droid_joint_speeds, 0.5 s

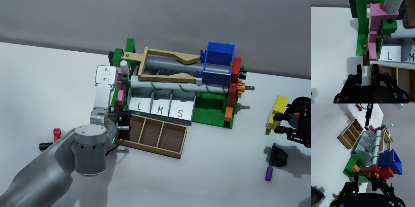R joints 72 45 -69 -47 31 -56 69, 561 -206 205, 18 87 -45, 55 29 78, 22. L joints -44 29 49 -89 -89 35 59, 604 162 75, 71 2 -70, 7 -100 5, 23. Camera 103 -15 1043, 48 8 -87, 15 -99 0

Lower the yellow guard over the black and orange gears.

[0.20, 0.00, -0.18, -0.29, -0.80, 0.18, -0.29, 0.70, 0.00, 0.00, 0.00, 0.00, 0.00, 0.00, 0.00, 0.67]
